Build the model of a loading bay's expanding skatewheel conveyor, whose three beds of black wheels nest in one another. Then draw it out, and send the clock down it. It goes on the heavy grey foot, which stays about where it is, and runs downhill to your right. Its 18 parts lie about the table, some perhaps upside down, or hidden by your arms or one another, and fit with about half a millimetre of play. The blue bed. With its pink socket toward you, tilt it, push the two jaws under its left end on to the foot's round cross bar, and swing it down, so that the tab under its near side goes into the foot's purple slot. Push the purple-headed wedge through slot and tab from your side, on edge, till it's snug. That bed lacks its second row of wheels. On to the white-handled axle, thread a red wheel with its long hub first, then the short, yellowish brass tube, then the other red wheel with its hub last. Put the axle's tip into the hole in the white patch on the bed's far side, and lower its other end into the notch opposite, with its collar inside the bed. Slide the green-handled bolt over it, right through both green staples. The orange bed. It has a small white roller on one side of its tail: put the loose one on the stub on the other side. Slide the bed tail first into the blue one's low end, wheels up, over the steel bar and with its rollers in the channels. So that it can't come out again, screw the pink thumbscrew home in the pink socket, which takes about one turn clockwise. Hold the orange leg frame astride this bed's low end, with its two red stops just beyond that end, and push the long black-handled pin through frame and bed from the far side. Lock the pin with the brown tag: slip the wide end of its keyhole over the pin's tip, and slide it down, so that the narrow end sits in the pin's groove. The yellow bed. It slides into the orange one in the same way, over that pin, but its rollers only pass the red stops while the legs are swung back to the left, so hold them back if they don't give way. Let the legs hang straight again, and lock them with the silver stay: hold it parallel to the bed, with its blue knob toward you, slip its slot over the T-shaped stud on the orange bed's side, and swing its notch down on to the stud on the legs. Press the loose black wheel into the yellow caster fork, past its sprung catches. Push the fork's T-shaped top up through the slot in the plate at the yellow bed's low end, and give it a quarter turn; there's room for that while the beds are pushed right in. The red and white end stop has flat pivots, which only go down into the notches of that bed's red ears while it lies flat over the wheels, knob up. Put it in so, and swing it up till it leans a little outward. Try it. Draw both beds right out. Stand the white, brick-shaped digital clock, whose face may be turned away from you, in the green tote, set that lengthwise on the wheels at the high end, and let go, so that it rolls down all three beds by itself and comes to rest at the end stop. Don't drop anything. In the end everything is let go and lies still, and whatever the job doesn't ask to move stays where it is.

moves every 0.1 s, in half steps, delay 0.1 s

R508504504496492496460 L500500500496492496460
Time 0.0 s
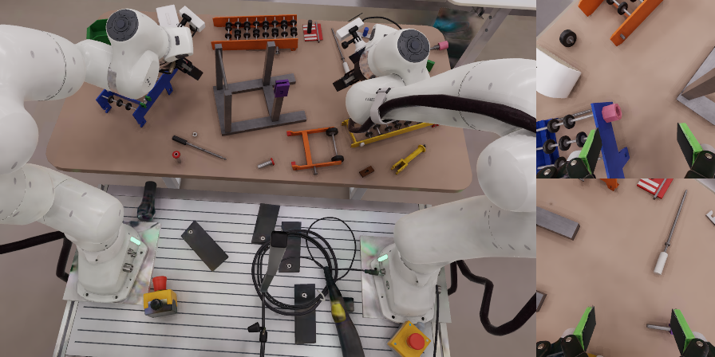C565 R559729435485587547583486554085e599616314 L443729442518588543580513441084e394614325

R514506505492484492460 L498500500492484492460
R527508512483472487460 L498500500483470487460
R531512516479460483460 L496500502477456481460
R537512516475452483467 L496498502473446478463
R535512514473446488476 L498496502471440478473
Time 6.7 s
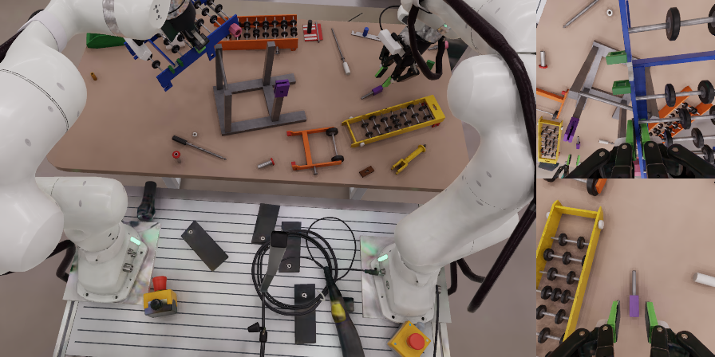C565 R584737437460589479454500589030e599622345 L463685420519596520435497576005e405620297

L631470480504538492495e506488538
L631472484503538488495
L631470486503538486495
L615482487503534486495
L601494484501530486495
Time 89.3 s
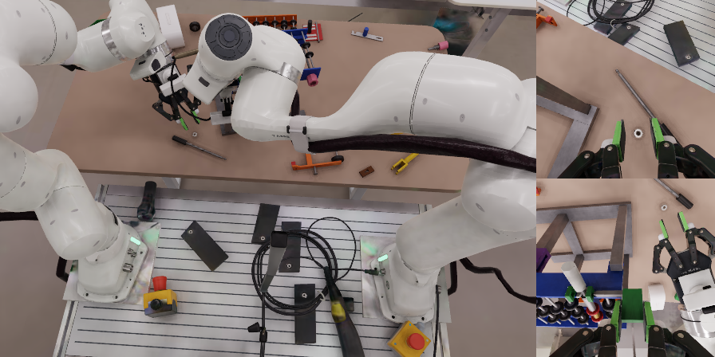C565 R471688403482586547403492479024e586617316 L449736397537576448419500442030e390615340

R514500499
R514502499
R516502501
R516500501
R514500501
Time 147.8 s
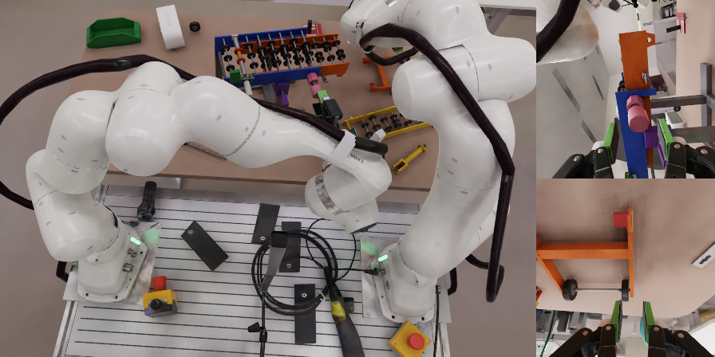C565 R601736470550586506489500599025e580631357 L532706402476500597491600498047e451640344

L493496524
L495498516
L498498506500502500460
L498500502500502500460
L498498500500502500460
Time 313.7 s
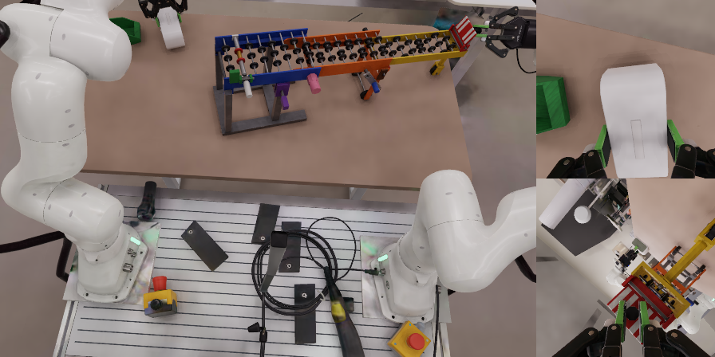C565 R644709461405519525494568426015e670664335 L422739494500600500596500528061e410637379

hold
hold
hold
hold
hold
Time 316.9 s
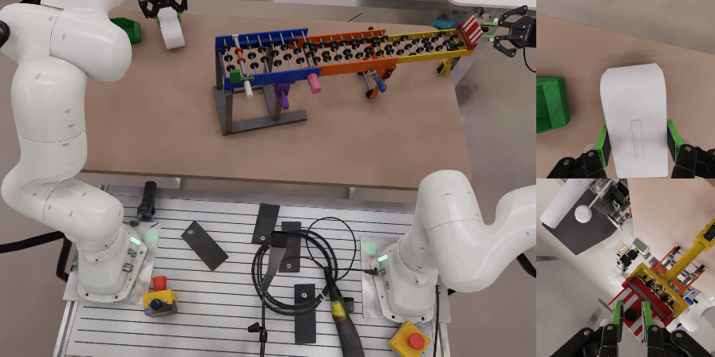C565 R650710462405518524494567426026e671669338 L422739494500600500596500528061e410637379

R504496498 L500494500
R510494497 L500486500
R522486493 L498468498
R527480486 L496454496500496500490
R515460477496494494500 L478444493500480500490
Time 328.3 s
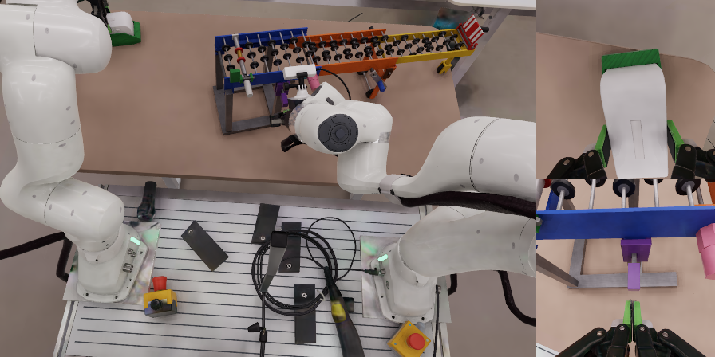C565 R513716394479577561597508522000e609619293 L375737489499600500484499599061e402634378

L500466498
L500462496
L498466496
L500466498
L500466496
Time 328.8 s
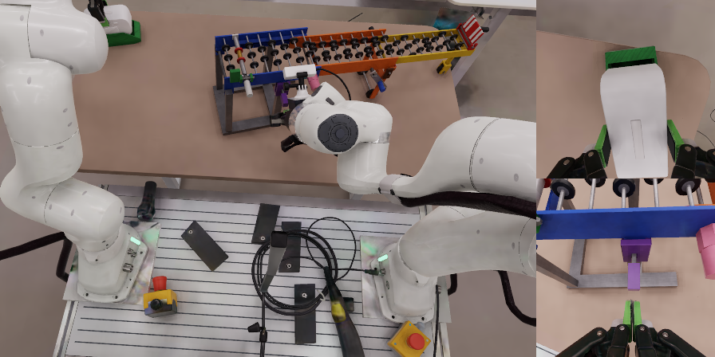C565 R513716394479577561597508522000e609619293 L375730490500600501484499599061e401632376

L500472496
L498478496496500500490
L498488498
L498492498
L498498498
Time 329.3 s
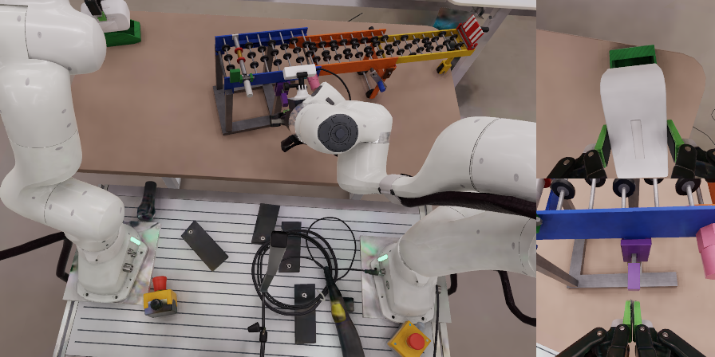C565 R513716394479577561597508522000e609619293 L375725489500600500484500599061e400632375

L498496498
L498496498
L498496498
L498496498
L498496498
L498496498
L498496498
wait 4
L500500502
L500500504
hold
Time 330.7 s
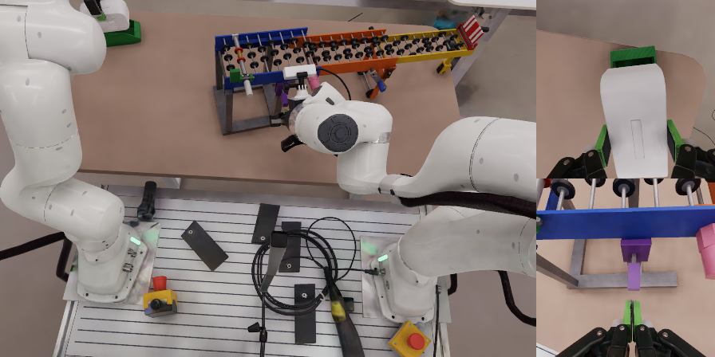C565 R513716394479577561597508522000e609619293 L375725489500600499484501599061e401632375

hold
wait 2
L500504502
L500508502
L500512502
L500514502
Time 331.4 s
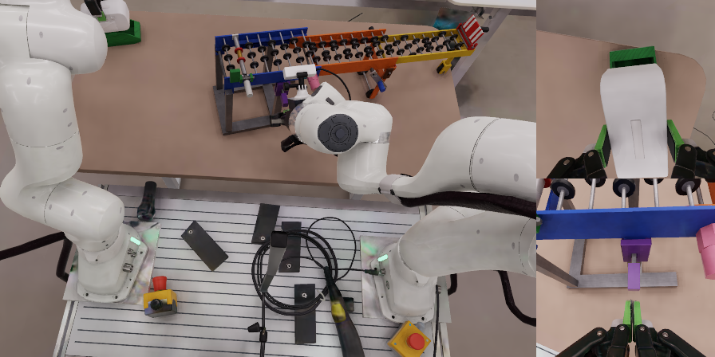C565 R513716394479577561597508522000e609619293 L375726489499600499484501599061e401632376

L500516502
L500516500
L500510502
L500510502
L502512502
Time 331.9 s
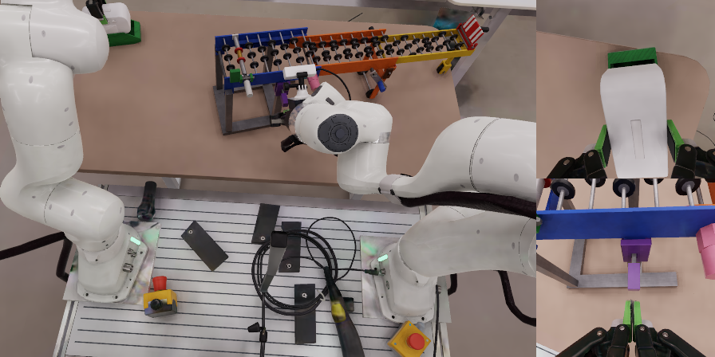C565 R513716394479577561597508522000e609619293 L374729489499600499484501599061e401633377

L502514502
L502514502
L500514500
L500514500
L500514502
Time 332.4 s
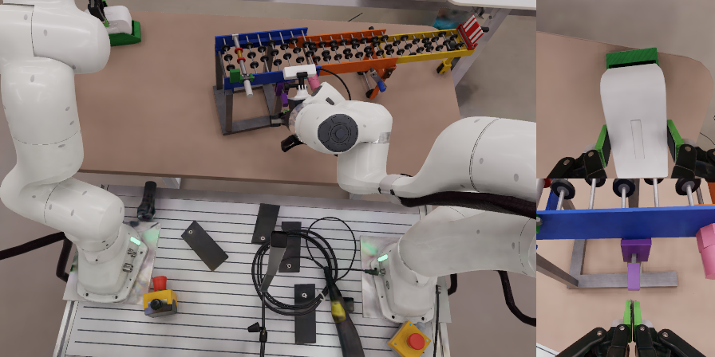C565 R513716394479577561597508522000e609619293 L375733489499600499484501599061e401634377

L502514502
L502514502
L502514500
L500514500
L500514500
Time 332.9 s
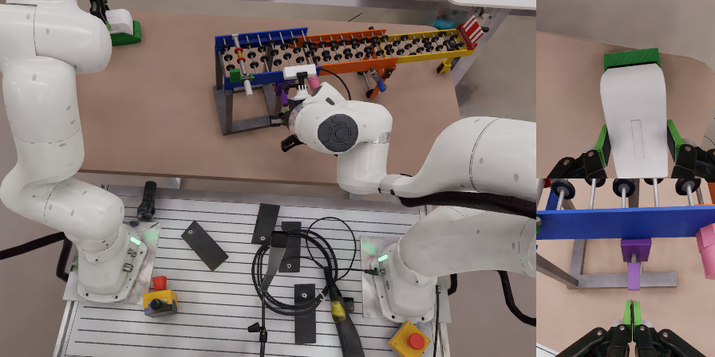C565 R513716394479577561597508522000e609619293 L375736489499600499484501599061e401634378

L500514502
L502512502
L502508502
L500504502
L500504502
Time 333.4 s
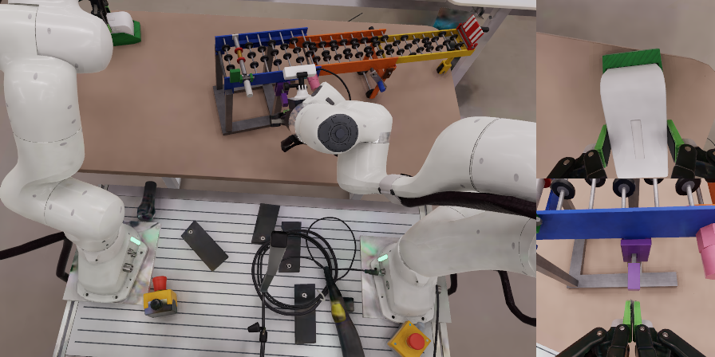C565 R513716394479577561597508522000e609619293 L375738490500600499484501599061e402635379

L502504502
L502504502
L502504502
L500504502
L500504502
L500500500
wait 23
L500500500500500500523
L500498500500500500523
L500498500500500500523
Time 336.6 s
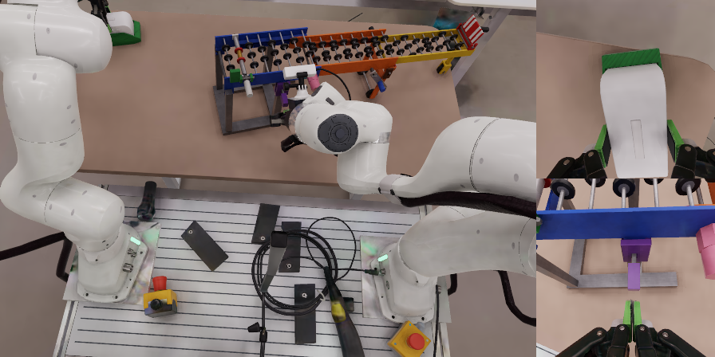C565 R513716394479577561597508522000e609619293 L375738489500600499484501599067e401635379

L500498500500500500517
L500508500500500500507
L500518500
L500528502
L500534504
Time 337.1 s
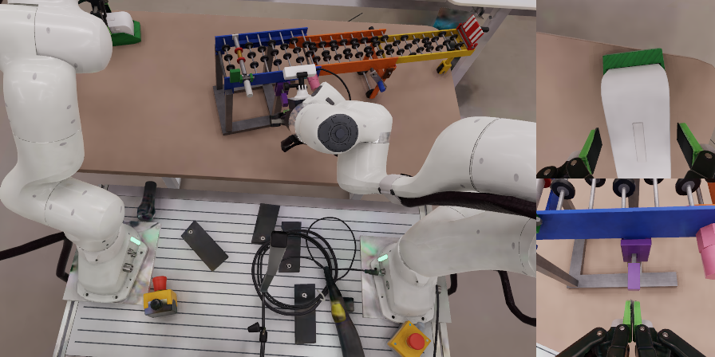C565 R513716394479577561597508522000e609619293 L375740489500600499484501599084e401635379

L502530504
L502522504502498500500
L500508504502498500460
L500502502502498500460
L500500502500500498460
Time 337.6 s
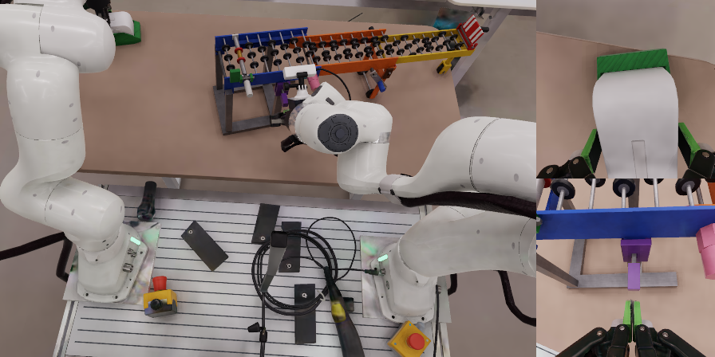C565 R513716394479577561597508522000e609619293 L375745489499600500483500599076e402636381

L500500502500500498460
L500502502500500500460
L500502502500500500460
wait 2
R504500494 L500492502
R507500486 L500484502
R531506484492504496500 L512462495
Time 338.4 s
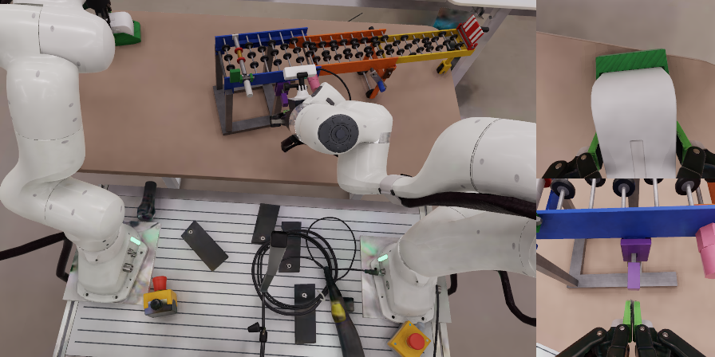C565 R513716393479576561597508522000e611620292 L375744489500600500484500599071e402635379

R553508487486508493500 L519444489
R588512501477512489500 L547428473
R609512510473516488500 L566426462
R627514519471516490540 L587422453498498502490
R628510523473514491540 L593420451
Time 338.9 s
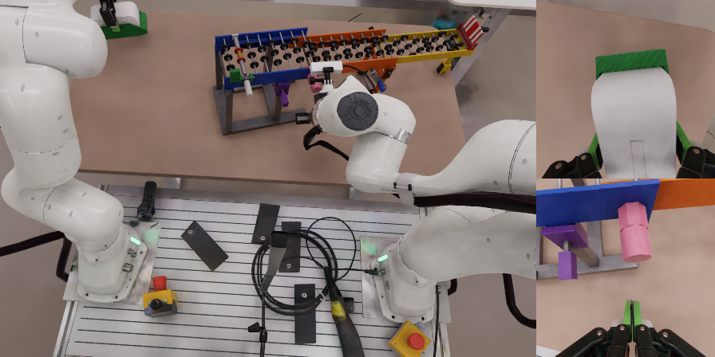C565 R534719394493587549599503510002e622623290 L387729484500600500484501599071e402628370

R633510520476510495540 L595418450
R631506521480508497539 L595418452500498502490
R633504518484508499530 L595420452
R633506516486508499521 L598422456498498502490
R635504514488506499513 L602426456
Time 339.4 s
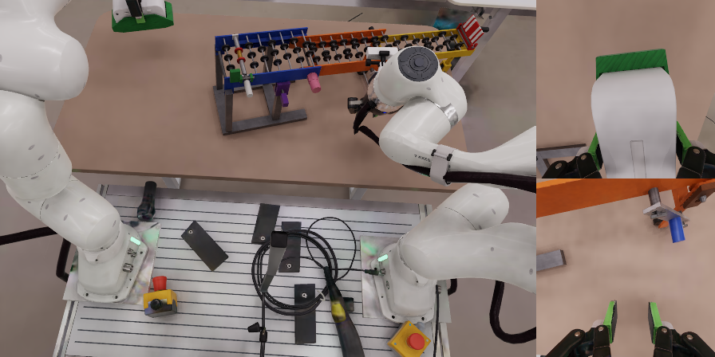C565 R570721399500595531600500499042e632629283 L413708471499600499483501598071e402620355

R635502512490504499500e496520458 L602426458
R635498510492504500500e488518459 L604428456498498502490
R637498508494504500500 L604432454
R624496501496504500500 L607438452498496502490
R614492497496502500500 L609442450
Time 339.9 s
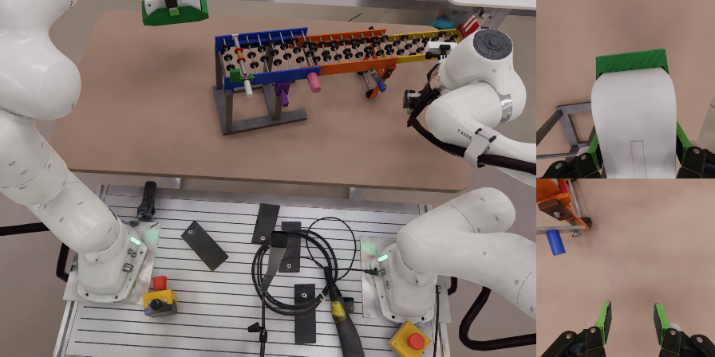C565 R605722402502597523600500494050e632634273 L442690459499600497481502598071e403618348

R590492497 L609448444498498504490
R574492496498502500500 L609454442
R542494496 L609468436500498504490
R528494496 L606476434500496504490
R510496499 L598490428500496506490
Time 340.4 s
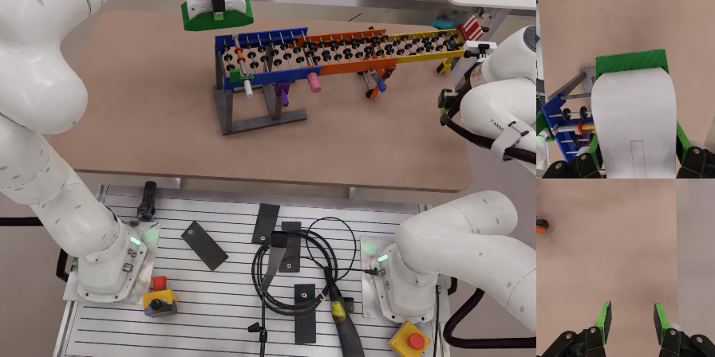C565 R624720401501598521600500493050e631637269 L474678441496600497479502598071e408618346

R504500500 L592496431500496506490
L571510442502498506490
L552516455502498504490
L527522474
L515524487
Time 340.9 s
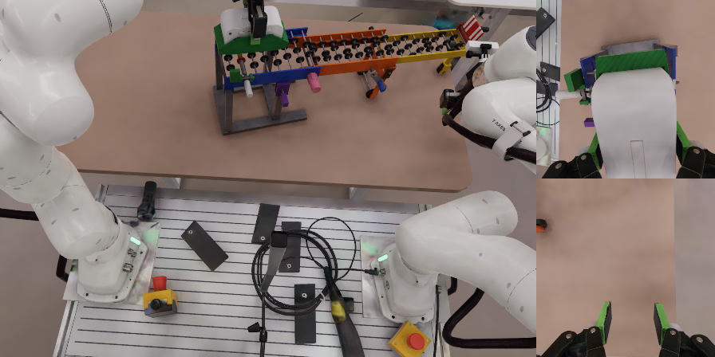C565 R625720400501598521600500493050e631637269 L491680427492600498478501598071e412618344

L502518496
L500512498
hold
hold
hold
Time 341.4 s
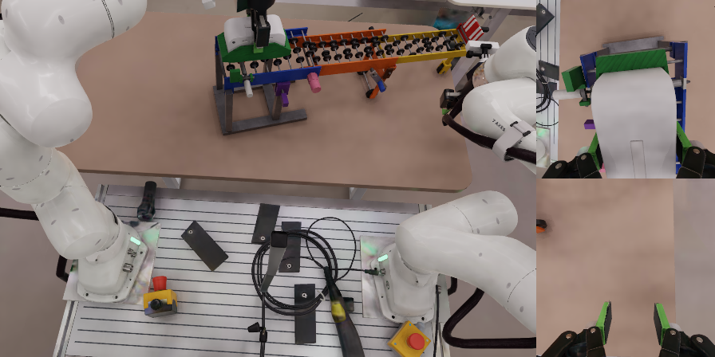C565 R625720401502598521600500493050e631637269 L492685426492600498478501597071e412618344

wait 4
L500502500
L500504500500500502490
L498510502
L500512502
L500512502
L500508500
